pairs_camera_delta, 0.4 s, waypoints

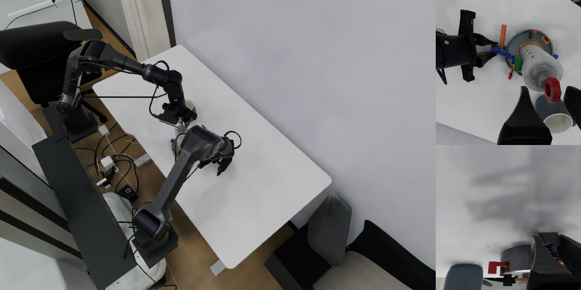R -71 57 1250, -48 19 86, -55 70 -46, 22. L -147 -91 1126, 3 55 83, -91 -33 25, 43. Camera 1095, 0 -55 -84

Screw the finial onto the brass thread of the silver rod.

R: rotation rx=+0.0 ry=+0.0 rz=+0.1 grip=-5 | L: position x=-4 y=+5 z=+8 rotation rx=+0.0 ry=-1.9 rz=-0.1 grip=+1
